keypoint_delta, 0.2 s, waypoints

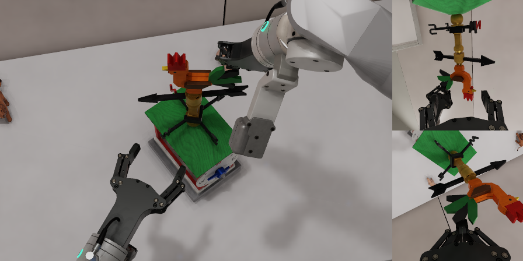R 54 675 395, -29 89 36, -95 -32 5, 0. L -58 746 265, 45 4 89, -89 0 45, 72. Camera 1065, 0 92 39, 100 0 0

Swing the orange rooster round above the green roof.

R498499481500500501500500501 L500500500496500502504500498
